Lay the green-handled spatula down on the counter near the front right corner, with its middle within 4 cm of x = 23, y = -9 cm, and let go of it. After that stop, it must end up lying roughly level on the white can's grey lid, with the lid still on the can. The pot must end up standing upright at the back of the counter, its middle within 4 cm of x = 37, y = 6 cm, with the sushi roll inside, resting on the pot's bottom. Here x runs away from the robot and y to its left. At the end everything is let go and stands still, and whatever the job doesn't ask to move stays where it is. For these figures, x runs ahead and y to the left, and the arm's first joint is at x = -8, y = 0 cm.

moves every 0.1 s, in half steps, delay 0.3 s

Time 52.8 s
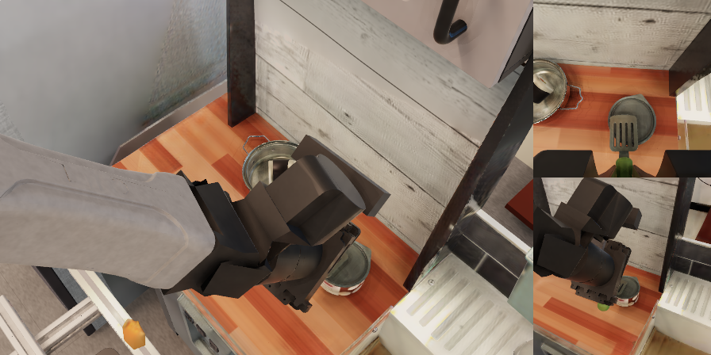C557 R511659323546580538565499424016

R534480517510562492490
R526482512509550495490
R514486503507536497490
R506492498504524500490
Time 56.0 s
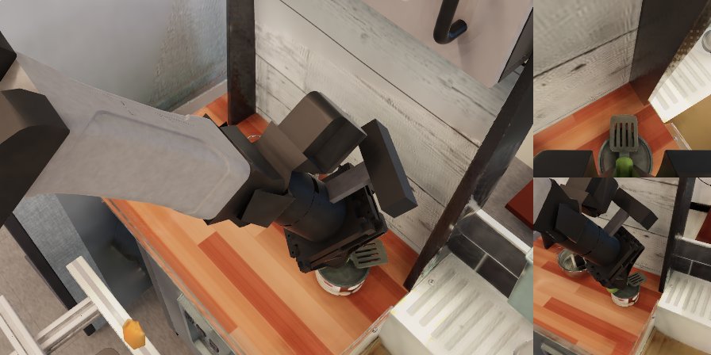C557 R521662329561578512520499402016

R496508495
R492508496
R491508499
R494504500
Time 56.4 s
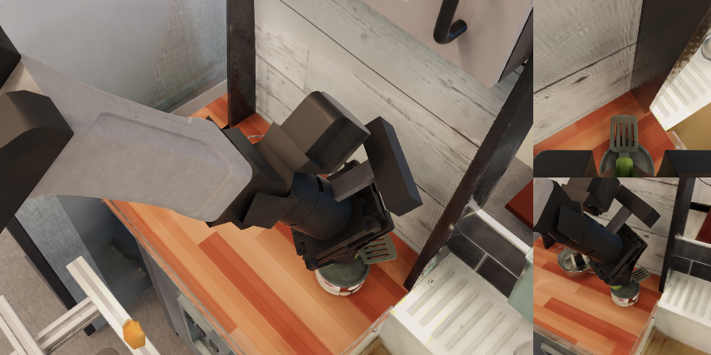C557 R523661330563576513520500402016

hold
hold
hold
R498500501500500500521
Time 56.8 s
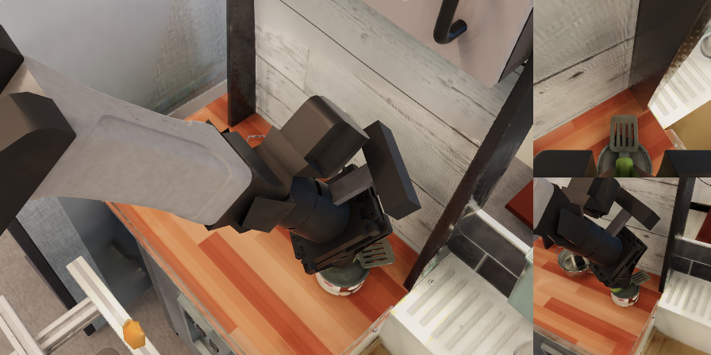C557 R522662329563577513520500402016

R498500501500500500521
R500500500500500500519
R498500501
R493486498
R486474497
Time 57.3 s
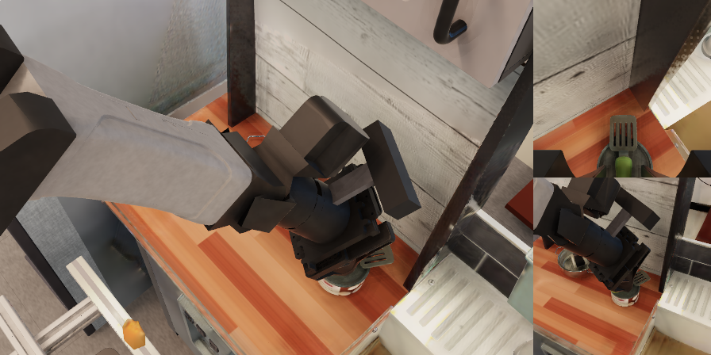C557 R522662329563577513521500402037

R474446495
R464416490
R450394480
R438392476
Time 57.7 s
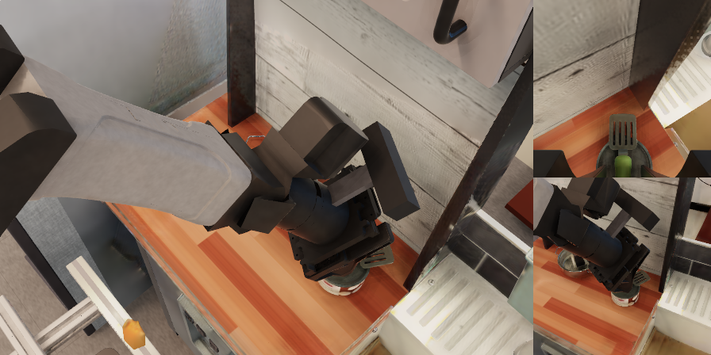C557 R521662329562577513521499402037

R430416466
R427440459496502506500
R444470463495504508500
R460488472495506508500
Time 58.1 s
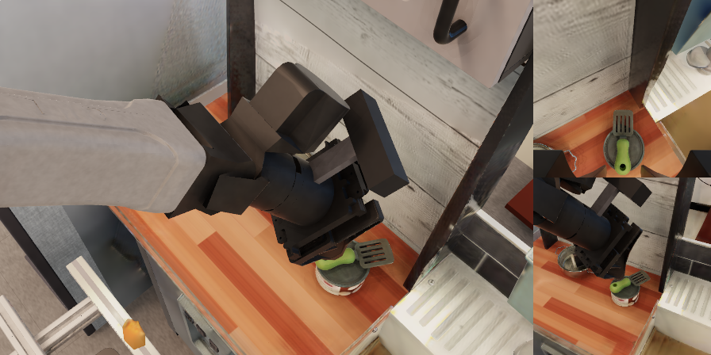C557 R514644327565574517523502403037

R477494483496506506500
R482494487498506505500
R486492490499506503500
R486490492
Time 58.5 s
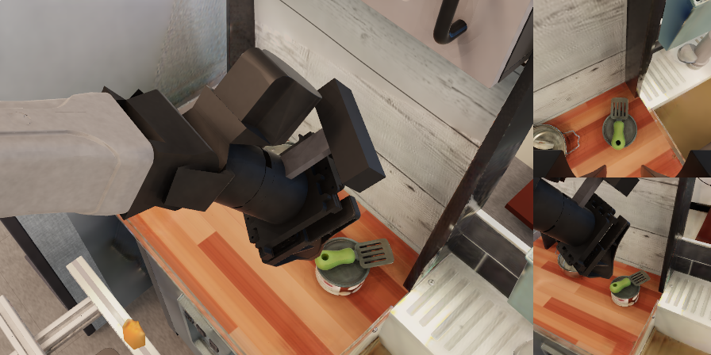C557 R510642324563576516523501403037

R489490493
R495488493
R500492494
R502498495
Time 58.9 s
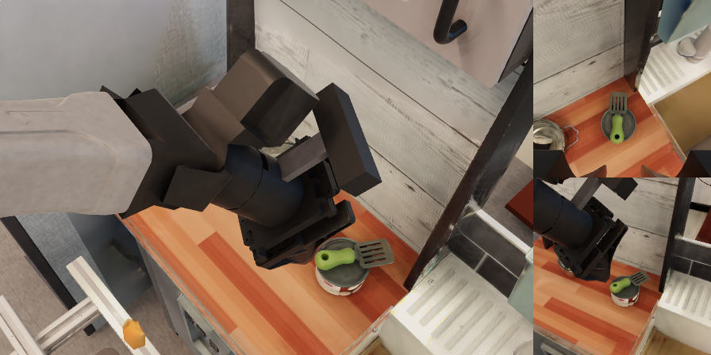C557 R509642324562577515522501403037

hold
hold
hold
hold
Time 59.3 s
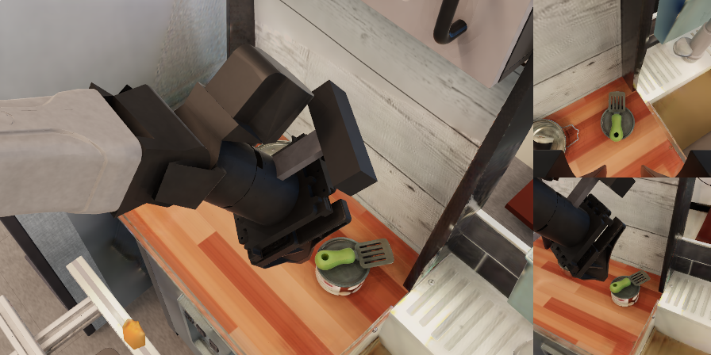C557 R508641323562577514521501402037

hold
hold
hold
hold
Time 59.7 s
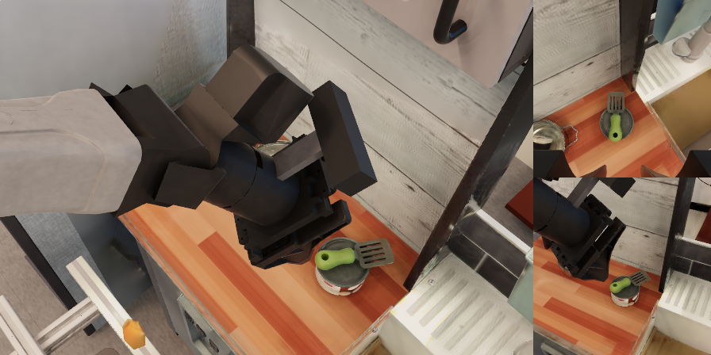C557 R508641323563577513521500402037

hold
hold
hold
hold
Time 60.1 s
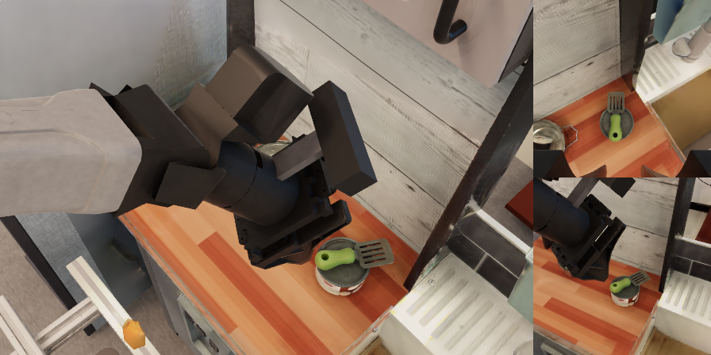C557 R508641323563577513521500402037

hold
hold
